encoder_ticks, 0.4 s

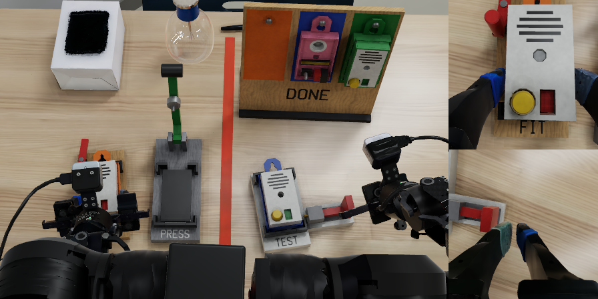R joints 16 71 -57 97 65 -9 -29, 253 -243 87, 40 13 -91, 34 -94 1, 3. L joints 19 -24 15 93 -28 22 20, 254 207 49, 69 9 -72, 14 -99 1, 60. Camera -99 -8 1012, 42 1 -91, 2 -100 0
2233,2850,1399,3154,2791,1949,1714,3,2263,1774,2223,3108,1725,2297,2279,60

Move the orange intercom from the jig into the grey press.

2233,2850,1399,3154,2791,1949,1714,3,2268,1914,2314,3303,1911,2542,2474,19
